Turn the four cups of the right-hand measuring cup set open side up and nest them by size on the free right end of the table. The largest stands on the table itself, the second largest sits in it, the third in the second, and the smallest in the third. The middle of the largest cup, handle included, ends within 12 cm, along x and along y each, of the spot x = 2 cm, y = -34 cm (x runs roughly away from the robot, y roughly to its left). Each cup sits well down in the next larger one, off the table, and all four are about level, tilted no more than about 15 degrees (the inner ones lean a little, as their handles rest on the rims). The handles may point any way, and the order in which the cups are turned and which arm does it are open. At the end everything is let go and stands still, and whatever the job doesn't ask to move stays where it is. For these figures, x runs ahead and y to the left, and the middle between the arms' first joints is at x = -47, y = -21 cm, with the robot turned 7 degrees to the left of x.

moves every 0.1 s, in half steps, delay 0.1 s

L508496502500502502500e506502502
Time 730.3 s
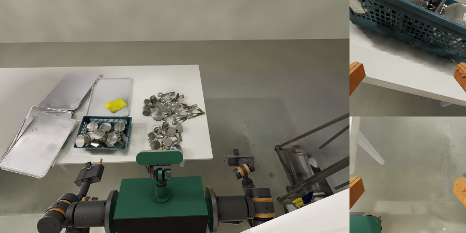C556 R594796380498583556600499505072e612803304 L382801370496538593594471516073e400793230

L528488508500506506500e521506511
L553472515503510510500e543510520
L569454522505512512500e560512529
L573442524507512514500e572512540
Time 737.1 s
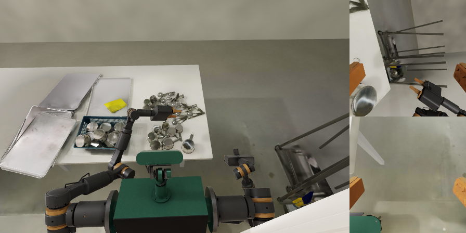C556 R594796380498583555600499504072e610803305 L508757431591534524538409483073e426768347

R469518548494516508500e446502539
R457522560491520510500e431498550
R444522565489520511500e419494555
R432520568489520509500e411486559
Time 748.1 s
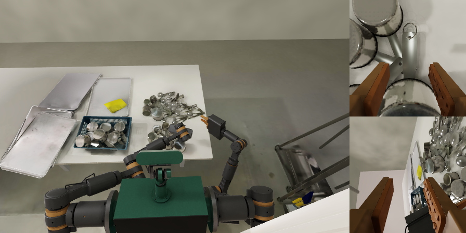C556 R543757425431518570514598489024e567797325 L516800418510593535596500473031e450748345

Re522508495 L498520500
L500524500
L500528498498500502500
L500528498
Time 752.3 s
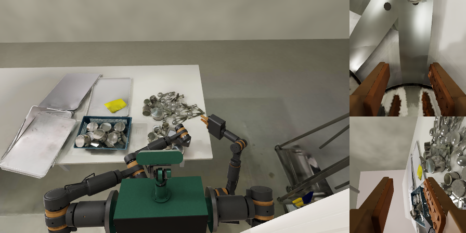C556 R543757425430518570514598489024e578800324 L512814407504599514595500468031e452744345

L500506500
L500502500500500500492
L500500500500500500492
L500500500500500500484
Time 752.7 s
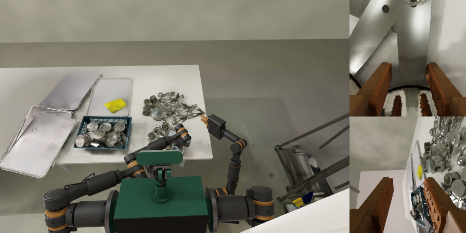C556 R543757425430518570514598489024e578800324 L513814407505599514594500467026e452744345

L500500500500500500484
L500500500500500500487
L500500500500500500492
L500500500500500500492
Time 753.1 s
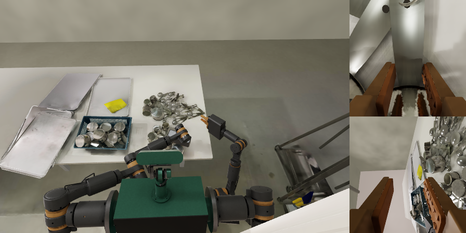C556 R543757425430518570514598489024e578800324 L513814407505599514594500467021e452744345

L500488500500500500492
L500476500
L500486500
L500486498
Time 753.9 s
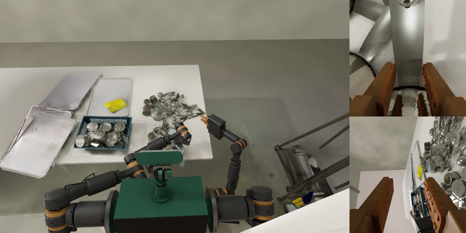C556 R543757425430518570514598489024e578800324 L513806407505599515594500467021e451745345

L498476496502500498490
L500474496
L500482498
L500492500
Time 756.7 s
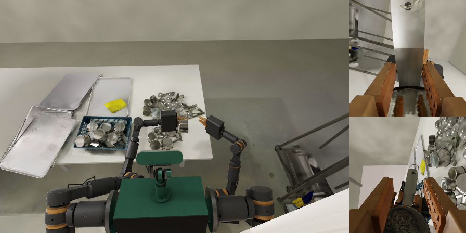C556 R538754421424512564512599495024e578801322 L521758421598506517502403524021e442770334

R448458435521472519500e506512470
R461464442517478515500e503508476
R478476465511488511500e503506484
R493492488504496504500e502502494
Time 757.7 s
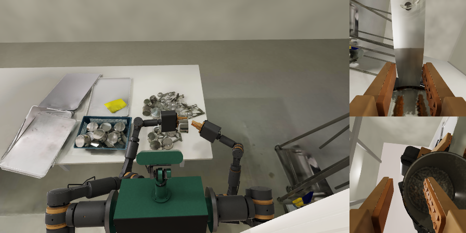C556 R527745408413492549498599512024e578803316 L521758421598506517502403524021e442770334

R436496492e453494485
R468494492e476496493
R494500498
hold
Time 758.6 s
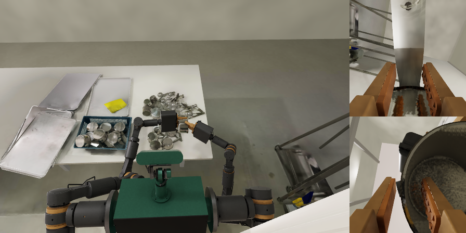C556 R517744406414493550499599512018e572802314 L521758421598506517502403524021e442770334

R500500500500500500488
R500500500500500500492
R500500500500500500495
hold
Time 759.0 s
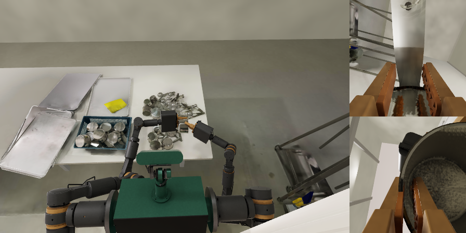C556 R517744406414494550500599512005e572802314 L521758421598506517501403525021e442770334

hold
hold
L500500500502502500540
L500502500500500500540
L500500500498500500540
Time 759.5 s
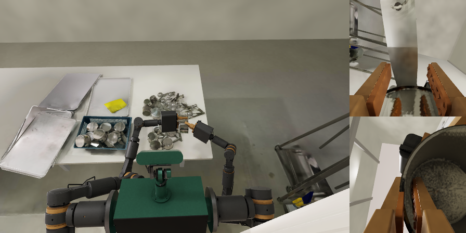C556 R517744407414493550500599512004e572802314 L522758421598506516501403524035e442770334

L500500500500500500531
L500500500500500500520
L500502498500502500509
hold
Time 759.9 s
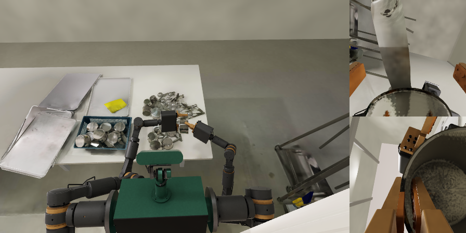C556 R517744407414494550500599512004e572802314 L522758421598505517501403525072e442770334

hold
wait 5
L481506515e491496510
L440512541e472488532
L431506546e466486536
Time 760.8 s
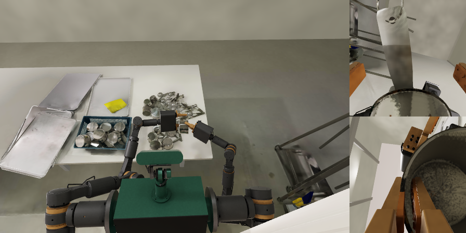C556 R517744407414494550500599512004e572802314 L518760423599505516501403525072e441770335

L466500526e483492519
L494498506
hold
hold
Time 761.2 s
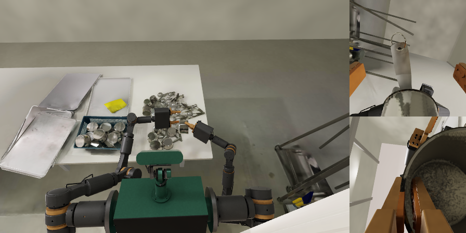C556 R517744407414494550500599512004e572802314 L511760428598506517501403525072e437768340

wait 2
L498506498504500502500e500504498
L492522492517502513500e494510498
L485540481534508528500e486516497
L478556473546514541500e480522497
L470568468557518547500e474528495
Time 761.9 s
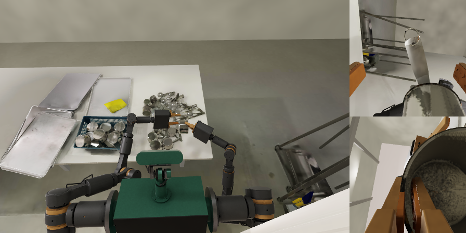C556 R517744407414494550500599512004e572802314 L509765425597518514517402504072e435770339

L462576464565524554500e472534490
L456578459567530558500e471534488
L450576457567536558500e469536486
L448570455563540556500e469536484
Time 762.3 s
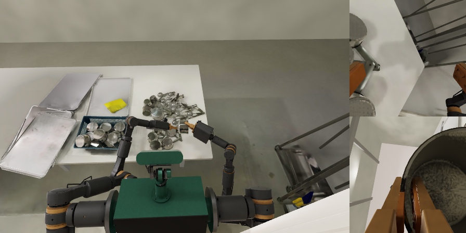C556 R517744407414494550500599512004e572802314 L500782417585551513550428451072e429777338

L448562457557540553500e471534482
L450552459551540549500e473532482
L456540461544538543500e477528483
L466530466534532534500e481522483
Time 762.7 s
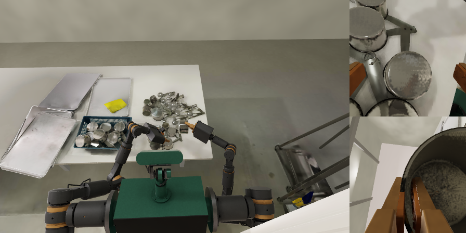C556 R517744407414494550500599512004e572802314 L489794408564575517547479414072e423783335

L475520475525524525500e485518487
L487512485513514515500e490510491
L496504494504504504500e496504496
hold
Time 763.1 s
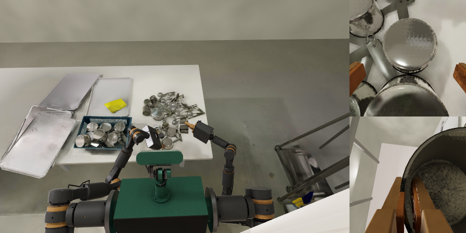C556 R517744407414494550500599512004e572802314 L485798404554581521535500406072e421786333

hold
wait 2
R492506496502498494497e504500504
R475528487507492474497e513498515
R457560474515486449497e528494532
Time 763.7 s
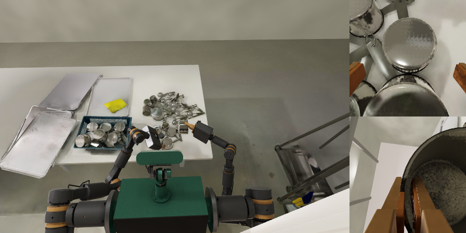C556 R516746406413497549504599513004e573802315 L485798404554581521535500406072e421786332

R456588465522482429497e540492540
R470612464525478415497e547488549
R500626468525478407497e553482555
R535628476526480403497e555480553
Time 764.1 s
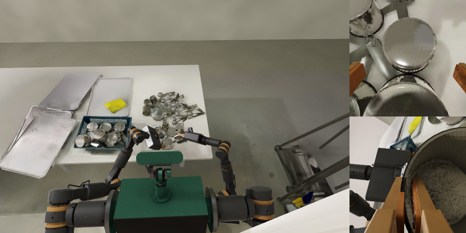C556 R509768398418541539554578533004e581800324 L485798404554581521535500406072e421786332

R565618488523482405497e551476551
R582596497521484413498e548476545
R586570501518488427498e540478536
R574544502513494445497e531484526
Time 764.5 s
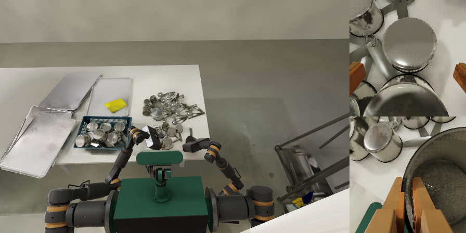C556 R523792395456580541584520551004e592795334 L485798404554581521535500406072e421786332

R544522500506498468498e517488517
R514506501503498488498e506496506
hold
hold
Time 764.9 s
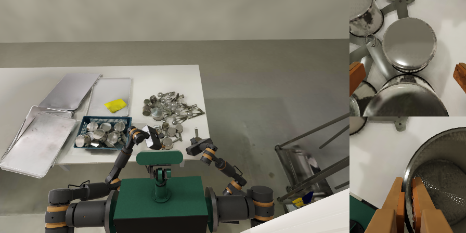C556 R532797396472585544585500553004e595793337 L485798404554581521535500406072e421786332

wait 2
R500510500 L506510500
R500522500 L514520503
R500516500 L510514501
R502514500e520498501 L510512503
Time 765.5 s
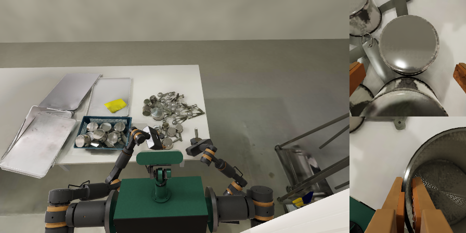C556 R531799396473585544585500553004e597794336 L486800404554582521536500407072e421787332

R500518500e524498499 L516518505
R502516500 L512516503
R502512500 L514514503
R502512500 L518518507
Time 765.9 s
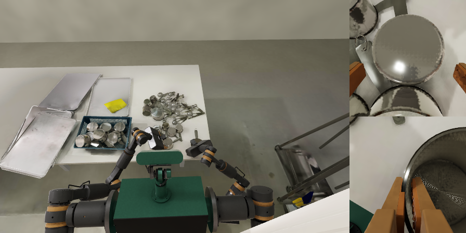C556 R532802396473585544584499553004e600794335 L488804405554582521536500407072e421787331

R500514500 L518518507
R500510498 L512512503
R500508498e516496505 L512512503
R500508500e518494505 L518516507
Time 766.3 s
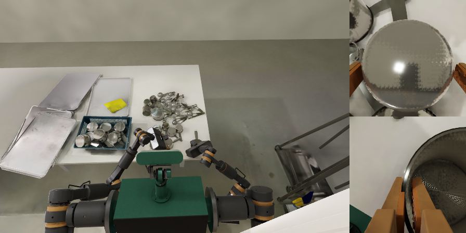C556 R532805396473585544585499553004e601794334 L492807406554582521536500407072e422787331

R502508502 L514514505
R500504500500500500514 L506506502500500500492
R500500498500500500514 L502502500500500500492
R500500500500500500507 L500500500500500500484
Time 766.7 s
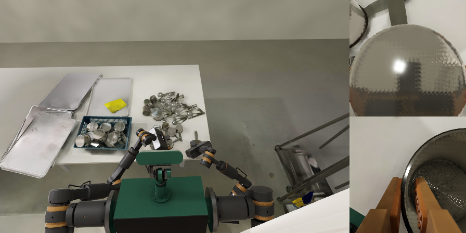C556 R532805396473585544585499553013e603794334 L494809407554582521536500407067e423786331

L500500500500500500484
L500500500500500500484
L500500500500500500492
L500500500500500500492
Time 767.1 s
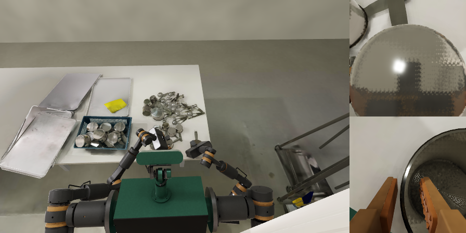C556 R532805396473585544585499553017e603794334 L494809407554582521536500407066e423786331

R500488500500500500507 L500490500500500500492
R500476500500500500507 L500480500
R500480502 L500482500
R500482500 L500480500
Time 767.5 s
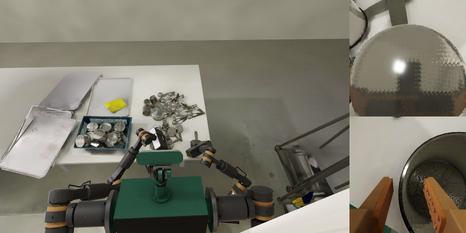C556 R532804396473586544585499553024e602793336 L494808406554582520535500406066e424786331

R500482500 L500474502
R498480502 L500472502
R498480502 L500472500
R500480500 L502472500
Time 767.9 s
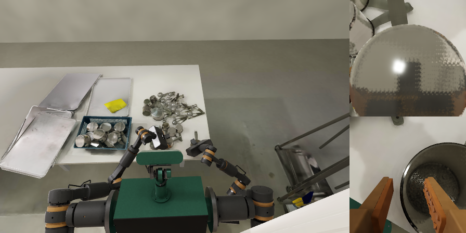C556 R532800396474586544585499553024e601792338 L494803406554582520535500406066e425784333

R500480500 L502472502
R498480502 L500470502
R498484502 L500478500
R500492500 L502492500
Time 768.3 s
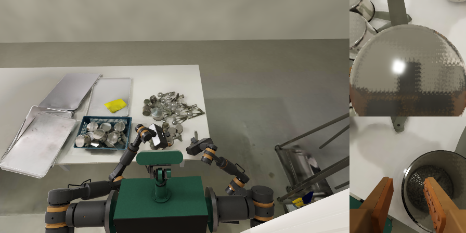C556 R532796396473586544585499553024e599790340 L494797406554582520535500406066e426782335

Re492504496
Re492504494
hold
hold
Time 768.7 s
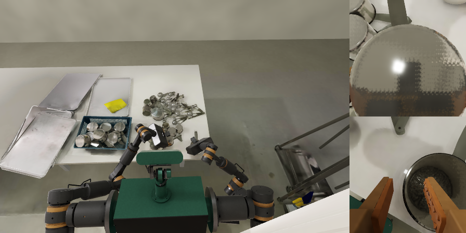C556 R532794396473585544584499554024e598790341 L494796406554582520535500406066e426782335

hold
L504498500498498496490e502500500
L518492503489492487490e506496500
L534482506477482475490e514490501
L550470507466474462490e520488497
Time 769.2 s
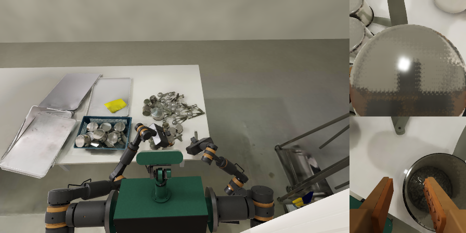C556 R532794396473585544584499553024e598790341 L497795406559579518540491409066e427781335

L560460507455470453490e526486497
L565446512447468445490e532482496
L569432516439466440490e536480494
L567420520430466436490e536478494
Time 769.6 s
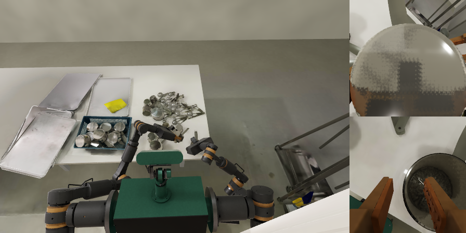C556 R532794396473585544584499554024e598790341 L511784408582556509547443432066e433778334

L559410525424468434490e539476492
L546410531422472433490e539476490
L534410534426478436490e537476490
L522420535429482442490e533476490
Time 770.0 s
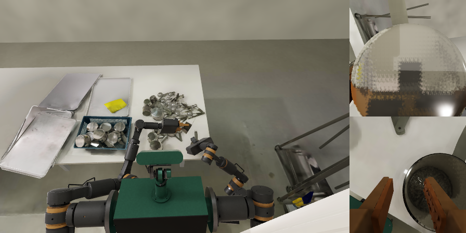C556 R532794396473585544584499554024e598790341 L523765414599514510515402490066e441773332

L514432535435488448490e531478490
L506446530446492455490e525480491
L501462524460494466490e519488491
L499480512477498481490e510492495
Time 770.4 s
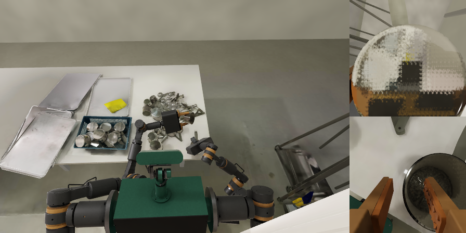C556 R532794396473585544584499554024e598790341 L525751422596483520477409535066e447769331

L500494504492500494490e504496498
hold
hold
hold
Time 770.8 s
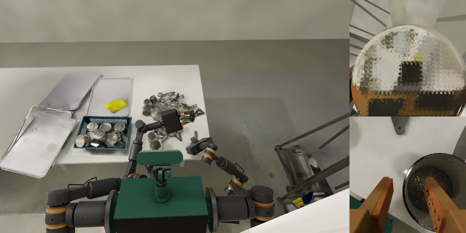C556 R532794396473585544584499554024e598790340 L525750423595479522472413541066e448768330

hold
R494492504500502508500e500502496
R477466513504510528500e499508490
R463428524509518551500e497514480
R464392532510524569500e495518474
R480364537511528581500e494522468
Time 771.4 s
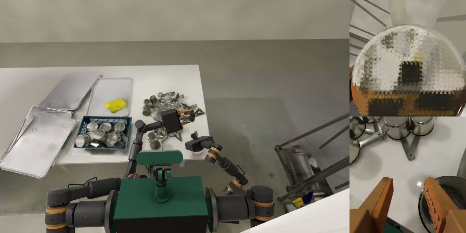C556 R526783400455573552586522545024e597793337 L525750423595479522472413541066e448768330

R504348536513528583500e494522464
R528348530512526579500e494520466
R545362521510522571500e494518470
R549392513509518555500e495514474
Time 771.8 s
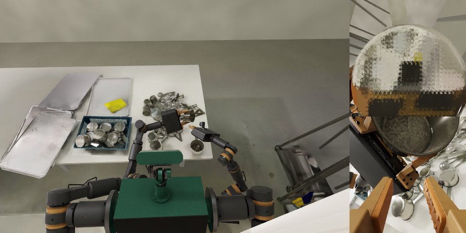C556 R528750407434531568566567533024e596797331 L525750423595479522472413541066e448768330

R536438506506510532500e497508484
R514480501503502510500e498504492
hold
hold
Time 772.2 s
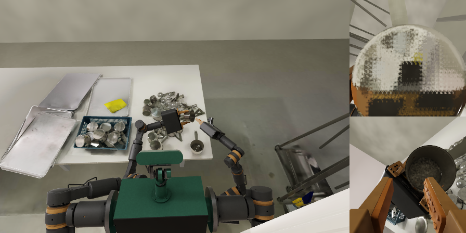C556 R534738409434514574553578533024e595799327 L525750423595479522472413541066e448768330

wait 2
R485504515498500500500e489496509
R449516545494496498500e474488527
R426524562494494494500e466480540
R441518549496496494500e472484530
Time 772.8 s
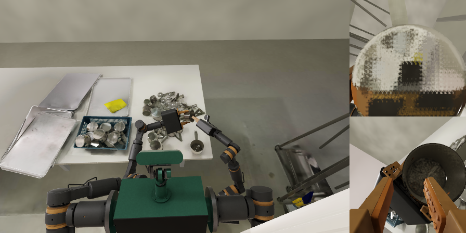C556 R527740415433517572554578531024e592797330 L525750423595479522472413541066e448768330

R475508521e487492513
R496500504
hold
hold
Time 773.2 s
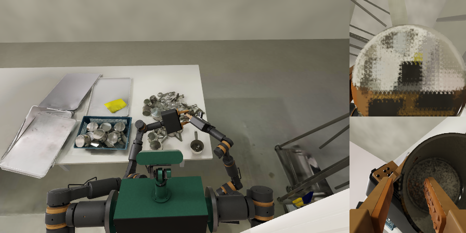C556 R522743419432520571555578531024e589795334 L525750423595479522472413541066e448768330

hold
R500500500500500500492
R500500500500500500492
R500500500500500500487
R500500500500500500488
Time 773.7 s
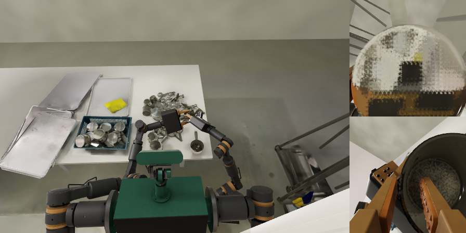C556 R522742419432520571555578531013e589795334 L525750423595479522472413541066e448768330

R500500500500500500492
hold
hold
hold
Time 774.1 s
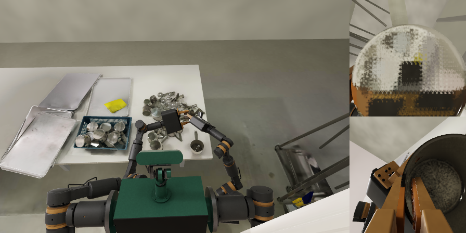C556 R521742419432520571555577531004e589795334 L525750423595479522472414542066e448768330

hold
L500498500502500500514
L500500500502500500507
hold
hold
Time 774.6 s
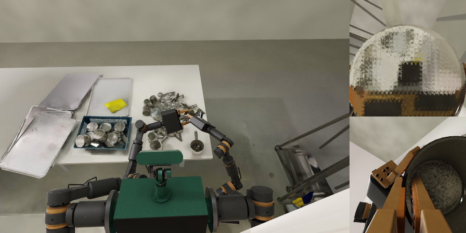C556 R522742419432519571554578531003e589795334 L525749423595479522471413540072e448768330

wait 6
L492500496e502504494
L473500484e501518482
L456500471e498534468
L448502463e496540460
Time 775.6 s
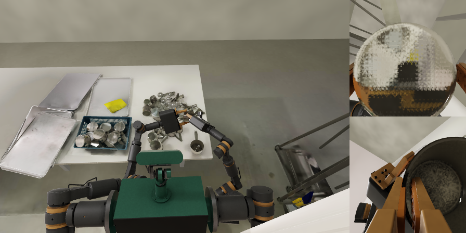C556 R521741419432518571554578532003e589795334 L521748421595478522471413540072e448770328

L452502461e496536462
L470504472e498524472
L489504489e501510488
hold
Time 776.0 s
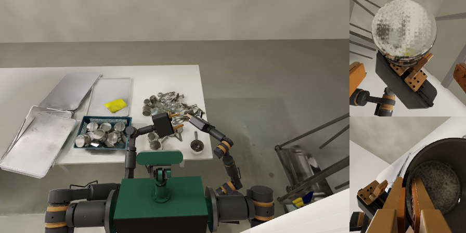C556 R521741419432518571554578532003e589795334 L513748415595478522470413540072e447775322

hold
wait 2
L506504496500502504500e502500500
L521516487503506514500e498500504
L539534476509510527500e493500510
